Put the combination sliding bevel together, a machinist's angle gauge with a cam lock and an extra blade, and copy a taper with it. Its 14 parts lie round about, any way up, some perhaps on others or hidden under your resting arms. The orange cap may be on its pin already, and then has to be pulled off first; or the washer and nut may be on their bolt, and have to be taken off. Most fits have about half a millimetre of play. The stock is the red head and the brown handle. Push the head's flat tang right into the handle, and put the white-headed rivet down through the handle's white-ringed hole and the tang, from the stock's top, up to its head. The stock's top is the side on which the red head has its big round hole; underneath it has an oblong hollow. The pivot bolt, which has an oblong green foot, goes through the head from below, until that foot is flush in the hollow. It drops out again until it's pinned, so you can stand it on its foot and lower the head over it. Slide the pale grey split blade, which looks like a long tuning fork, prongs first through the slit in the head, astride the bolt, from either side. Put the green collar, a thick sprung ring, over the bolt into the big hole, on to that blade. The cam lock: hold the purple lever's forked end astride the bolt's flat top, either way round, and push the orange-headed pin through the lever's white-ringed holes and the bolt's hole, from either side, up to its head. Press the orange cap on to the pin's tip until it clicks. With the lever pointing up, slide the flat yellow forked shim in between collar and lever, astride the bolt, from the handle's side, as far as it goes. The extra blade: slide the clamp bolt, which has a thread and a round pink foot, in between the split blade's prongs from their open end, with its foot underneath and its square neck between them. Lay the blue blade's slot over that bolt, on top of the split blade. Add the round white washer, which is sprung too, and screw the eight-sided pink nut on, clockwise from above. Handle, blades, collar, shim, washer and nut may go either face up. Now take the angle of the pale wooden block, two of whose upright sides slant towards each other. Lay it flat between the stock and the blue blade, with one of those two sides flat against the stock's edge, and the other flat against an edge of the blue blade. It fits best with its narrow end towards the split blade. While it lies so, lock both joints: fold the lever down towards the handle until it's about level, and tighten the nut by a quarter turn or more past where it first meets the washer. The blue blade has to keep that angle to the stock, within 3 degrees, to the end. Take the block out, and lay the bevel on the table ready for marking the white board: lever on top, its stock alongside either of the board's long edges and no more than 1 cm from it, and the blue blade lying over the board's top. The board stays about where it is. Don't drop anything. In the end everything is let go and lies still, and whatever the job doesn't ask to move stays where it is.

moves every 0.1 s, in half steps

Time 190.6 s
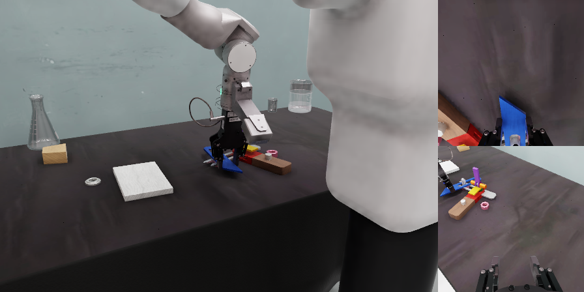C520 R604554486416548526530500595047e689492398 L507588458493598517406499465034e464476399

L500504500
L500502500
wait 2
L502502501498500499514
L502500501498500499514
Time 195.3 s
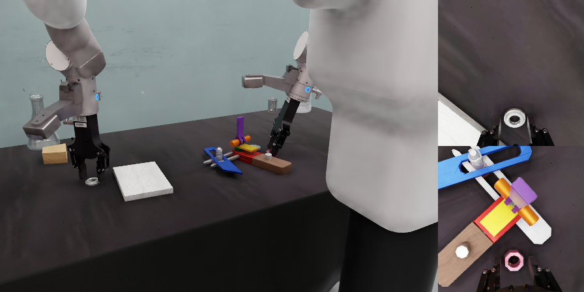C520 R536587485467594499497500600042e632494471 L432590444500600499405501531041e449483380

R498516499 L499516502
R501510498 L502510501
R503506500 L502504501
L503504500
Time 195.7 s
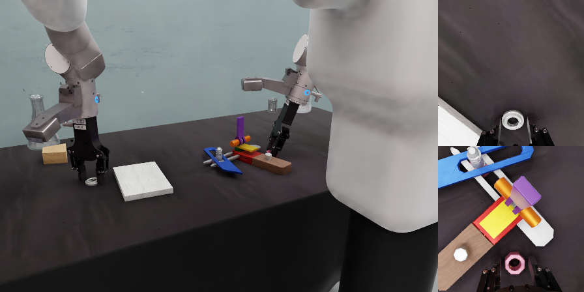C520 R536589485467594499497500600042e632494471 L432591444500600500405500530040e449483380

L503504500
L503504500
L503504500
L503504500
L504504498
L502504497
L502504497
L504506498
L504506498
L502506497
R500500500500500500460 L502506497500500500460
R500500500500500500460 L502506497500500500460
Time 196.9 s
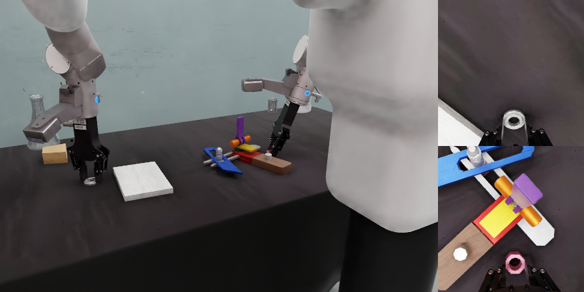C520 R536590485467594499496500600028e632495471 L431591445500600500405499530032e449484380

R500500500500500500473 L505504497498500499468
R500500500500500500474 L505504497498500499468
R500500500500500500474 L504504495498500499468
R500500500500500500474 L502504497
R500470500 L504474498
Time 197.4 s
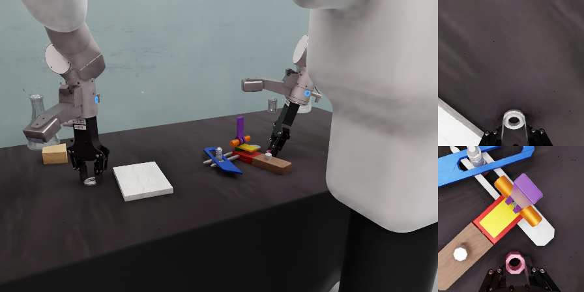C520 R536589485468595499497500600028e632494471 L432591444500600500405500530032e449483380

R500440500 L504442495
R494448501 L499450502
R492474504 L493478505
R498496499
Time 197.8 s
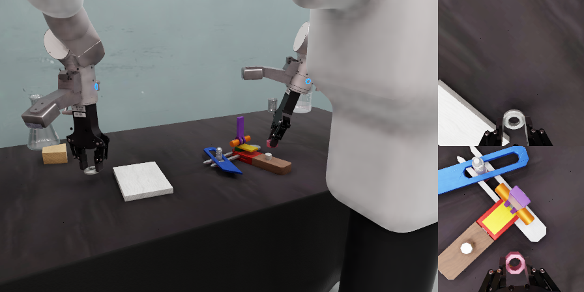C520 R536582486467594499497500600028e633491471 L432584444501600500405501530032e449480379

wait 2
R488490518498484516490 L542490518502488501490
R474482538492468532490 L587482536502476501490
R475478570491466537490 L616478544501478498490
R471476579491464537490 L616478544500482497490
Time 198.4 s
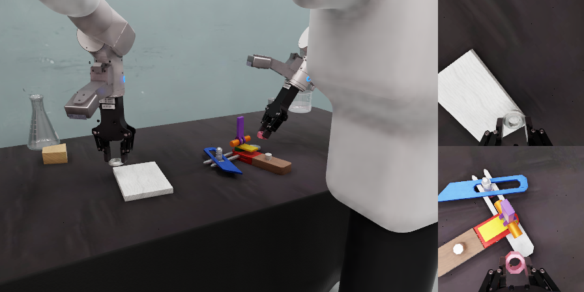C520 R530578491450586485476503597028e634491471 L445581449499600500401499516032e449481379

R470480573493464535490 L616480544501484496490e523478541
R472488564493464535490 L607478542502484501490
R483498540495482519490 L602476543502482504490
R495508516 L612476543500482503490e550454560
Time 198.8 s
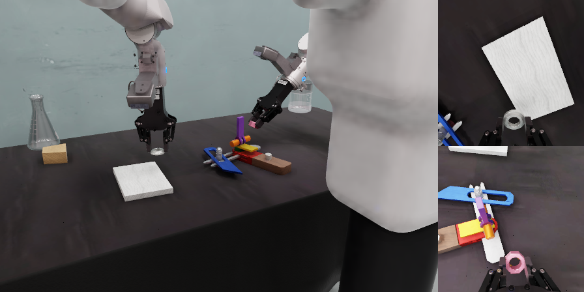C520 R525575503438572469454499589028e624497472 L467578457501600500400501501032e453479387

R497502495 L615474545499482502490e562442567
L599474543499484504490
L593476543502482504490
L596478543502480504490
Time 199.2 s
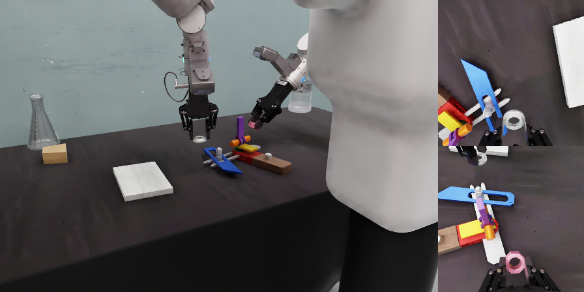C520 R525575503438572468454500589028e623497472 L494573467502600500401502484032e467470400

L575500534500482503490
L551524523500486503490
L521522509500494503490e510524513
L507508501e498516503
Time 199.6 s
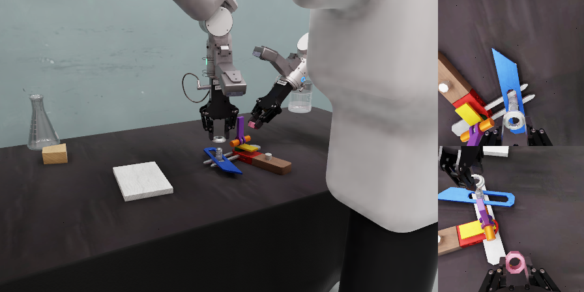C520 R525575502438572468454500589028e623497472 L502575471499600500403500477032e473471406

hold
hold
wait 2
L500506500
L500512500
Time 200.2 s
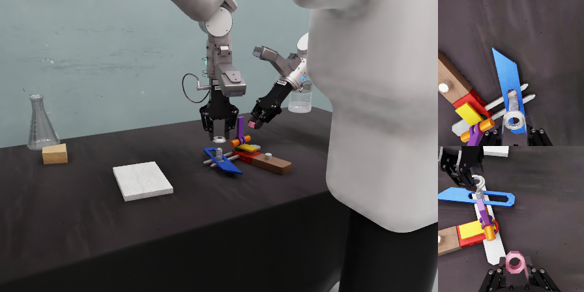C520 R525575502438572468454500589028e623497472 L503576471500600501403500477032e473472406

L500514500
L500514500
L500514500
L501512498
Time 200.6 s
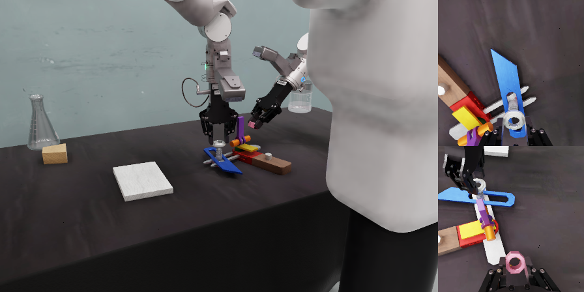C520 R525575502438572468454500589028e623497472 L502578471500600501403500477032e473473406

L501506498e496514499
Le496512499
hold
hold
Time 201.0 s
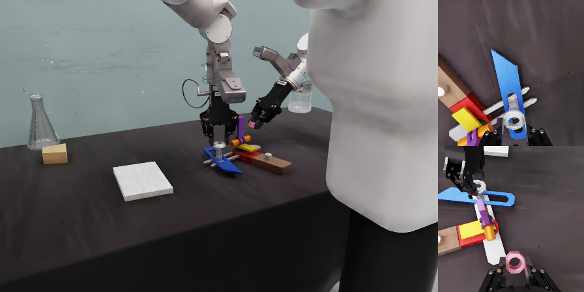C520 R525575502438572468454500589028e623497472 L503579471500600501403500477032e472475406

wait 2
L500504500
L500508500
L501512498
L500514500
L500512500
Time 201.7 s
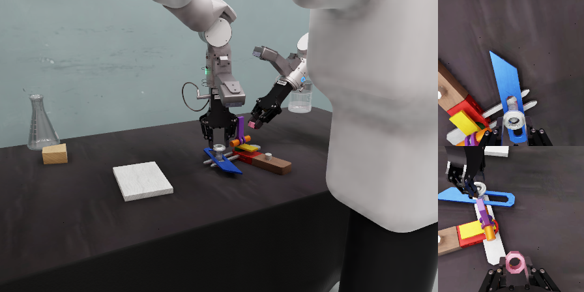C520 R525575502438572468454500589028e623497472 L502581471500600501403500477032e472476406

L500512500
L500514500
L501512498
L501512498
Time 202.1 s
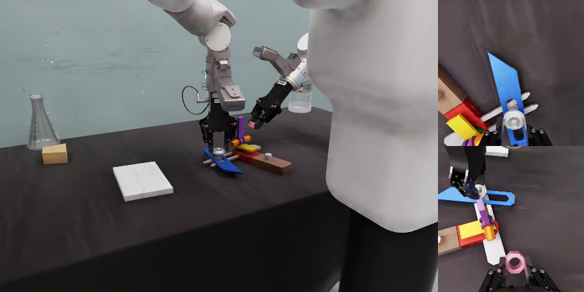C520 R525575502438572468454500589028e623497472 L502583471500600501403500477032e472477406

L502514501
L502512501
L500512500e497518500
L500514500e496520499
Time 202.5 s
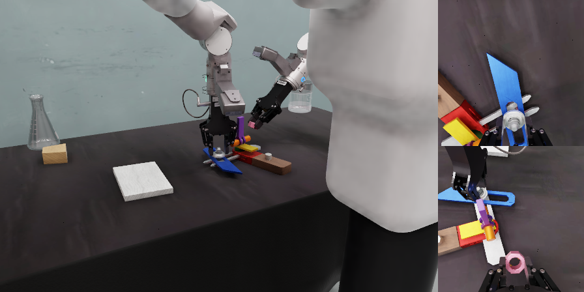C520 R525575502438572468454500589028e623497472 L502585471500600501403500477032e472479406

L503512500
L503504500
hold
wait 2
L500500500500498500514
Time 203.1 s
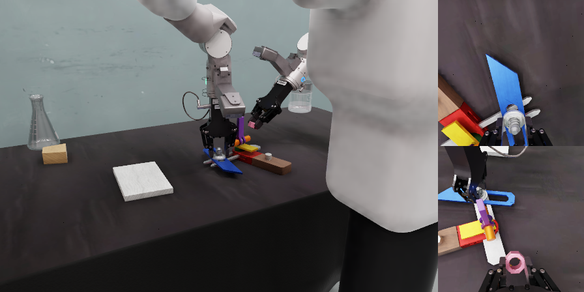C520 R525575502438572468454500589028e623497472 L502586471500600501403500476033e472481406

L500500500500498500514
L500500500500500500512
hold
hold
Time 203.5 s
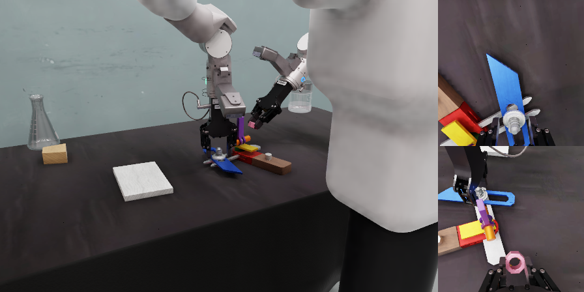C520 R525575502438572468454500589028e623497472 L502586471500600501403500476045e472480406

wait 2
L500480500
L500460500
L499448504
L499446504
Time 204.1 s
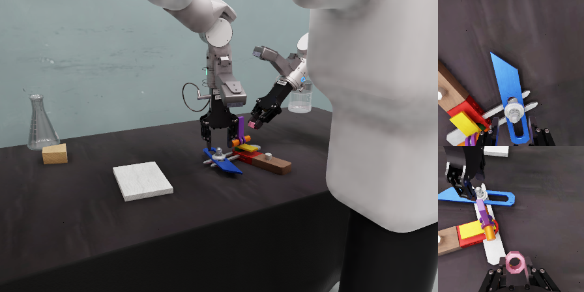C520 R525575502438572468454500589028e623497472 L503580470500600500403500476045e471477405

L498468503
L498486503
hold
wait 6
R490462487504500495490 L493498479506480492500
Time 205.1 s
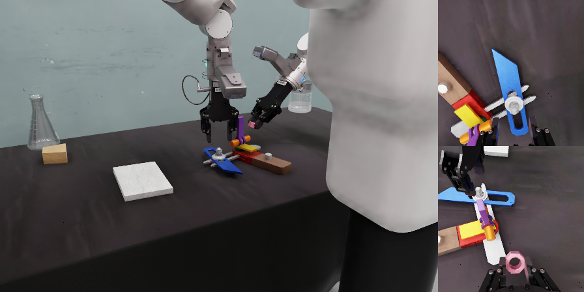C520 R525574502439573468454500589028e623496472 L503576470501600502404501473045e469474403

R480426471507500488490 L488494460514458486500
R462408457512496484490 L475490447515452481500
R454416448514496483490 L474488443512454479500
R447442432514494483490 L465488447511454476500
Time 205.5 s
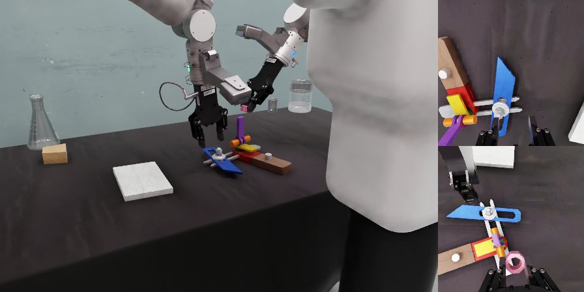C520 R518560493448582474455500589028e622486473 L498575461512598514419518444045e455473387

R440462424515494481490 L461488449510454475500
R440498421513494477490 L455486451508452473500
R440522421512494479490 L451486453508452473500
R452554431512496479490e423518495 L444486458507454472500
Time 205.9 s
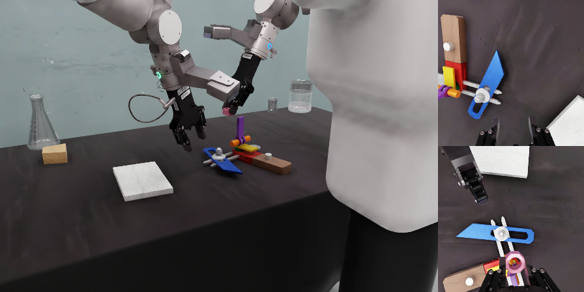C520 R506561478462591481453499588028e610481473 L488572452524594526448535422045e444475364

R460572440511496480490e425532491 L441486461505456468500e476534386
R472582458506496487490 L437486467503456467500e486534392
R485580478503498492490 L437488467503456467500
R498550496 L432488474502456466500
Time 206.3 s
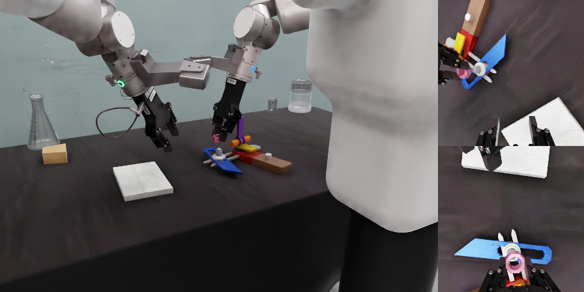C520 R502576471470594484452499587028e599487471 L477568445536585538484545412045e442481344

R501518498 L427488476500456464500
L422488479497458465500
R499500504 L422488482497460462500
L420492488496462461500
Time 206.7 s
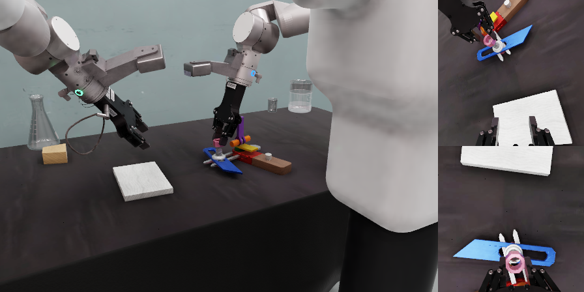C520 R502577471471594484452499588028e599488471 L463564442547574549523543413045e443484334

L421494491494464462500
L421496493493466461500
L423496497491466460500
L423500503488468460500
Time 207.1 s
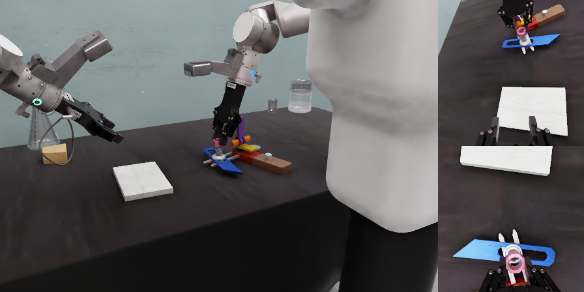C520 R502577471471594485452499588028e599488471 L448561441555560558555526421045e442485335

L430498508488472457500
L432500515488474457500
L434504519488474457500
L460508512492484475500
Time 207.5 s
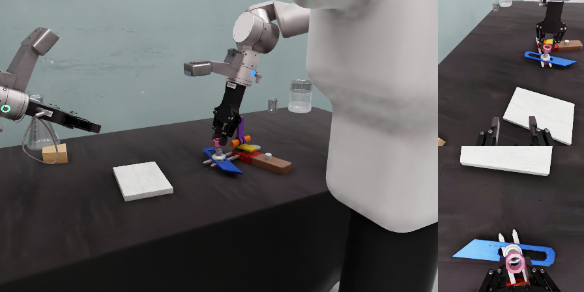C520 R502577471471594485452499588028e599488471 L436558445560547565572502431045e442489345

L484514500495496496500
L500506500
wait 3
R500502500
R500506500
R500508500
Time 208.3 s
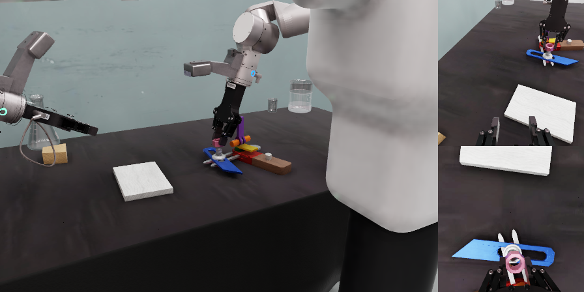C520 R501577471471594485452499588028e599489471 L435560445560547565573499432045e442490346

R501510498
R501510498
R500512497
R498514499
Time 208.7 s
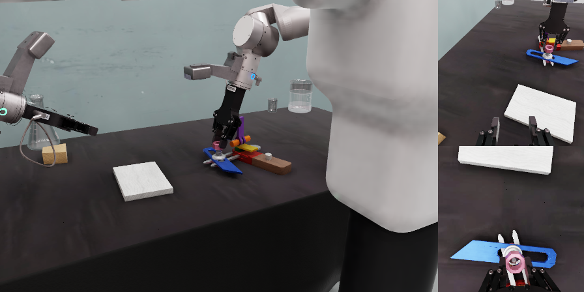C520 R501579471471594485452499588028e598490471 L435560445560547565573499432045e442490346

R501514498
R501514498
R500514500
R500510500
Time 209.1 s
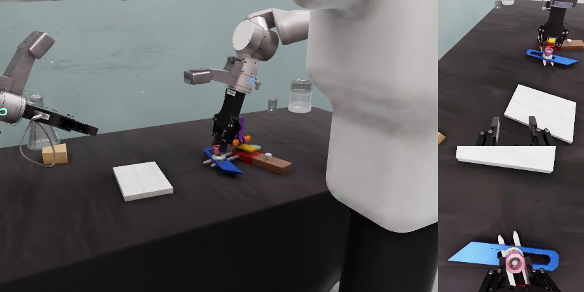C520 R501581471471594485452499587028e598491471 L435560445560547565573499432045e442490346

R501504498
R500500500
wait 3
R500500500500500500514
R500500500500500500514
R500500500500500500512
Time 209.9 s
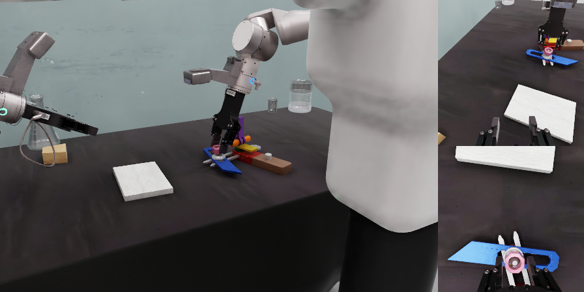C520 R501581471470594485452499587039e598491471 L435560445560547565573499432045e442490346

hold
hold
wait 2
R504480501
R506462502
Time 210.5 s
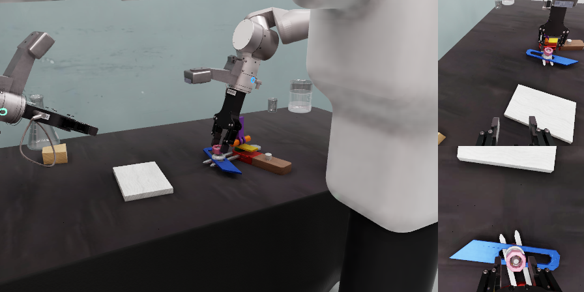C520 R502580471471594484451500587041e598490471 L435560445560547565573499432045e442490346

R505448507
R505444507
R502464504
R499486502
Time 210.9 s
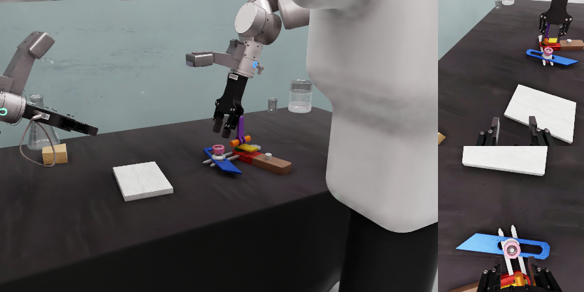C520 R503572472471594485452499587041e600485471 L435560445560547565573499432045e442490346

hold
hold
hold
hold
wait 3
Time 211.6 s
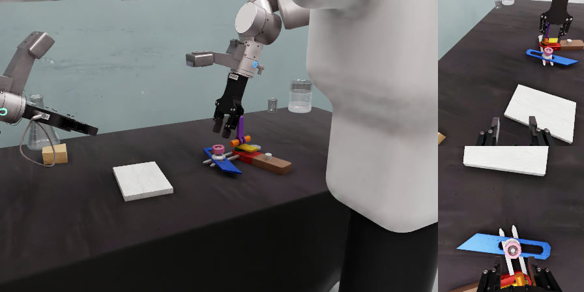C520 R503572472471594485451499587041e603486472 L435560445560547565573499432045e442489346

R516494492503518515514 L537508514481492511492
R531490486505536529514 L573514527461486523492
R552494473499540533509 L612496543463490521495
R556500471499542533500 L618494548465490521500
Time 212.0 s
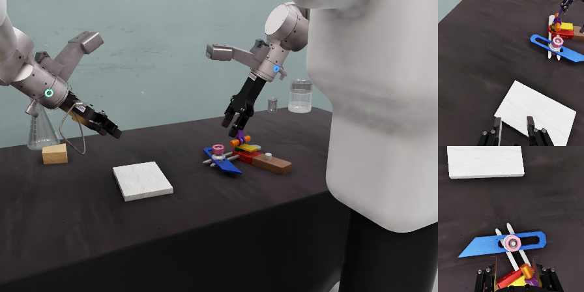C520 R508569471450586499477487596054e621495472 L448565451544571555581494442038e442483343

R563504469501542534500 L620502545467490522500
R567510464499542533500 L623504544468492521500
R570514461499542533500 L623506544468494518500
R570518461499540533500 L620510545467494519500e515500616
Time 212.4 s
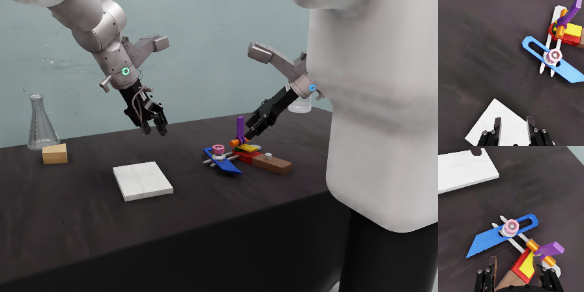C520 R520568467432570522512482598054e644509465 L469567459527589538588494453038e443478359

R572524460498540532500 L618512545465492521500e531510635
R573528463499542530500 L623514544467490519500
R570536461498542529500 L616514547463490521500
R565540460496542530500 L615514545459488523500
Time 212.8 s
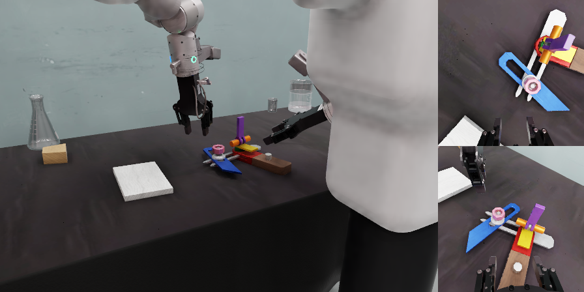C520 R533570463427550547547487588054e655518454 L493571467511599513593495463038e454480387

R560546460496540530500e514568447 L583528538468492521500e617474636
R554550461499540530500e499578443 L548542526478494518500e608476599
R533564478497532520500 L510526516490496513500
R509572489496520512500 L495506509498500506500
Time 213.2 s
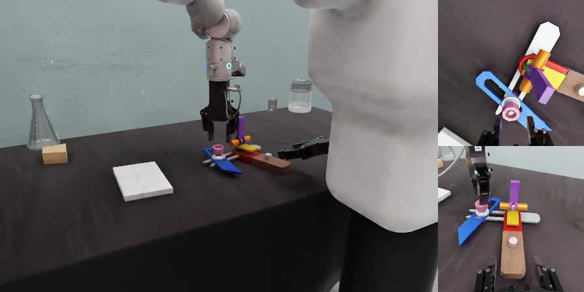C520 R541579459433535565569498573054e655530446 L503577472501600500594499467038e472477406

R500540500499510507500 L495498503e509480505
R498516496e500516484 Le508480503
Re504506488 L494496501
R503504500 L497496500
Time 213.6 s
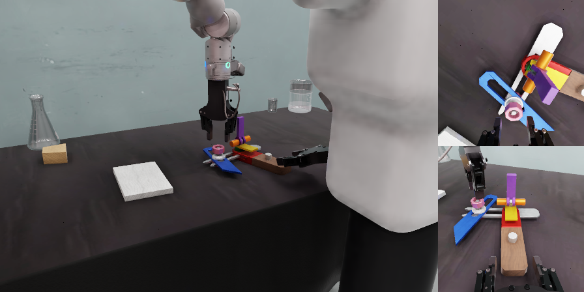C520 R541582459434534567571500571054e654534443 L502576472501600500594499467038e473475406

hold
hold
hold
hold
